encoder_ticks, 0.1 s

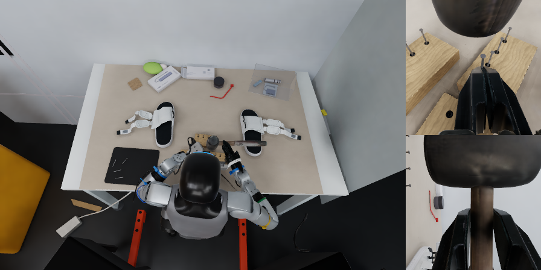R joints 0 -45 23 -33 -54 5 -7, 284 -82 136, 84 53 13, -11 -7 99, 20. L joints -19 30 -24 -34 -29 51 -15, 261 -12 58, 48 -77 -42, -84 -55 3, 1. Camera -175 -16 1037, 48 3 -88, 10 -99 2
2047,1534,2310,1678,1435,2108,1965,20,1836,2388,1777,1666,1713,2627,1873,1

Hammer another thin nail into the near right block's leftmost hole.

2047,1534,2310,1678,1435,2108,1965,0,1857,2379,1757,1683,1749,2566,1886,0
